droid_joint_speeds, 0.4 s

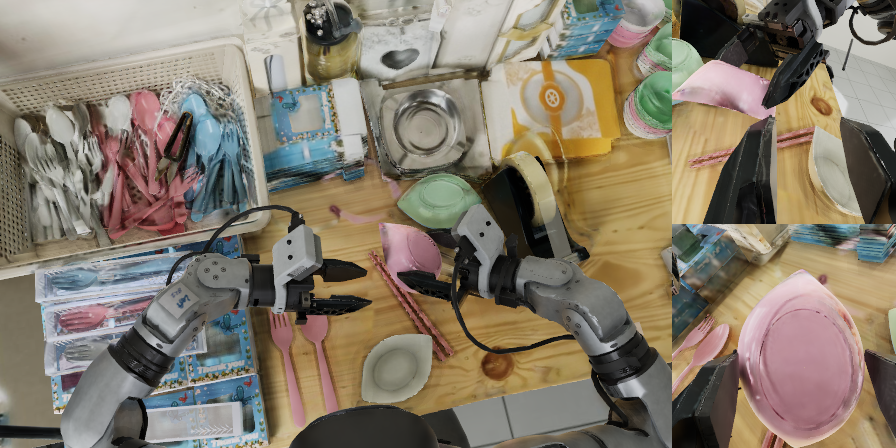R joints -10 -59 -3 -24 74 49 24, 263 -115 76, 46 76 -47, 66 -64 -39, 70. L joints -59 58 -47 -12 -76 34 -43, 229 -29 126, -15 -96 -25, -93 5 36, 35. Camera 106 23 907, 25 -5 -97, -18 -98 0

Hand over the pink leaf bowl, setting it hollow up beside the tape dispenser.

[0.78, 0.37, -0.46, 0.06, 0.02, -0.42, 0.57, 0.63, 0.36, -0.24, 0.38, -0.01, -0.20, -0.30, 0.10, 0.55]
